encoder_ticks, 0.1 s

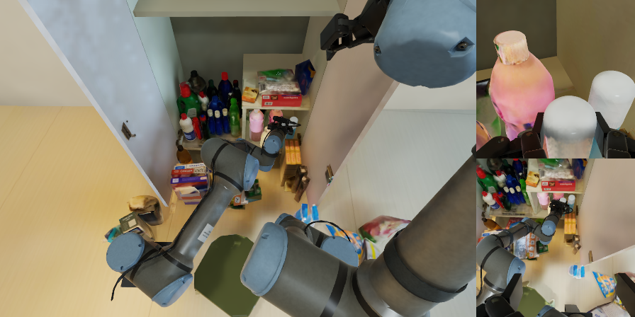R joints 61 -115 50 -49 -76 -28, 251 -237 1168, 47 2 -88, 3 -100 -1, 88. L joints -121 -171 -59 20 102 -8, 768 -243 346, 83 -27 -49, -31 -95 1, 48. Camera -169 -44 1474, 53 3 -85, 3 -100 -2
2743,736,2619,1488,1188,1724,88,667,104,1377,2270,3203,1958,48

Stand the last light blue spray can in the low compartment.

2743,736,2619,1488,1188,1724,88,666,98,1380,2271,3203,1959,7
